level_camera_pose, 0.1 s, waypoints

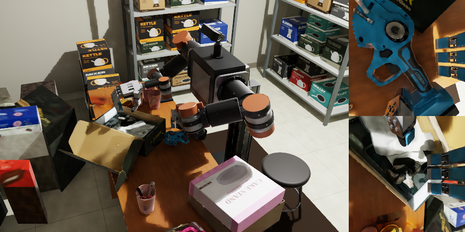R -288 1106 1687, 2 100 7, 96 0 -27, 45, tips -100 -62 138, -105 -120 139, -79 -136 136, -53 -153 133. L 70 1235 1651, 2 98 -20, -57 18 80, 78, tips -102 54 141, -121 150 144, -91 162 142, -62 176 139. Camera 1305, 0 56 83, 100 0 0
R428777672502600507596500473045t500500500i500500500m500500500r500500500 L517809663502598480443518580078t500500500i500500500m500500500r500500500

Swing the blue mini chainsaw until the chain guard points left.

R428777672502600507596500473049t500499500i501501500m501501500r501501500 L518812663503598480442518580082t500501500
